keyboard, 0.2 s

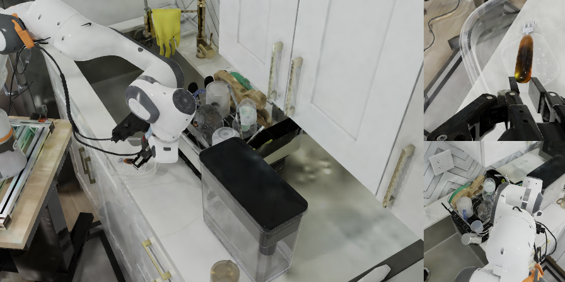R -208 1047 1029, -43 87 23, 48 1 88, 16. Camera 1106, 1 68 73, 100 -1 0

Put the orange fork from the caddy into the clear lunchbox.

> x16
